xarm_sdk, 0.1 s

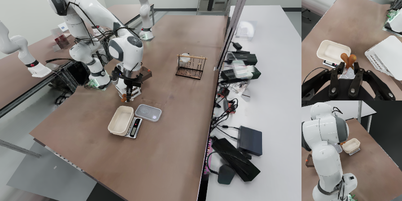R 476 -211 181, -28 -14 -95, -46 89 0, 33. Camera 880 -602 744, -34 56 -76, 91 41 -10
arm.set_servo_cartesian([475.8, -210.7, 180.9, 179.8, -18.5, -152.4])
arm.set_gripper_position(437)

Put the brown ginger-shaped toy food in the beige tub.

arm.set_servo_cartesian([485.2, -248.8, 172.3, 179.9, -17.2, -155.6])
arm.set_gripper_position(7)
